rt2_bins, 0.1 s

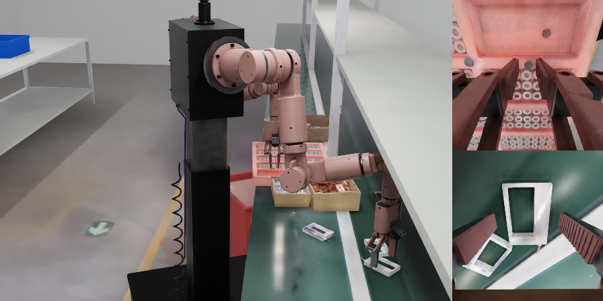R 382 -550 16, 0 0 -100, -92 -39 0, 78. L 326 162 55, 1 -1 -100, -94 33 -1, 23. Base. Camera -445 -1708 849, 27 90 -34, 96 -29 0

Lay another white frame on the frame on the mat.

0 128 128 127 128 127 128 9 128 128 128 128 128 128 180 128 128 128
